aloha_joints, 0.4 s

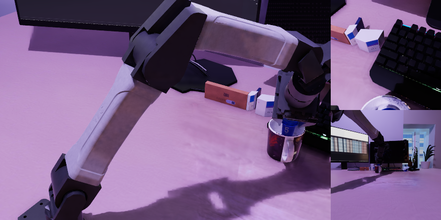R joints -37 125 104 -43 -39 -49, 444 -238 86, 65 29 -70, 37 -93 -3, 36. Camera -336 -441 611, 70 47 -54, 56 -83 0
[-0.651, 2.182, 1.824, -0.751, -0.673, -0.858, 0.48]

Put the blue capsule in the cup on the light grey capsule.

[-0.650, 2.182, 1.814, -0.731, -0.665, -0.850, 0.40]
